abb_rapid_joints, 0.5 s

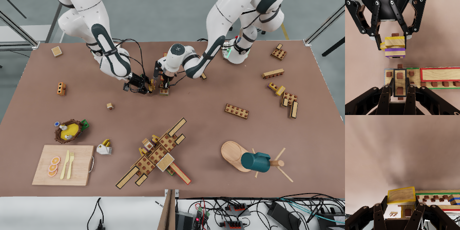R joints 50 14 -5 -147 122 146 23, 298 -141 50, 5 70 -71, -100 8 0, 64. L joints -39 31 -22 -120 10 161 29, 285 -46 64, -2 -26 -97, -100 9 -1, 32. Camera 827 28 939, -34 -2 -94, 0 100 -2
T_ROB_R: MoveAbsJ [50.0,14.5,-5.4,-147.1,121.5,145.9,22.9], vmax, fine, tool0;
T_ROB_R: g_MoveTo 63.8;
T_ROB_L: MoveAbsJ [-39.5,31.2,-22.2,-120.0,9.7,161.2,29.0], vmax, fine, tool0;
T_ROB_L: g_MoveTo 31.6;

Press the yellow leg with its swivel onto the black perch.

T_ROB_R: MoveAbsJ [49.8,13.2,-5.2,-147.8,121.3,145.8,23.1], vmax, fine, tool0;
T_ROB_R: g_MoveTo 23.2;
T_ROB_L: g_MoveTo 0.0;
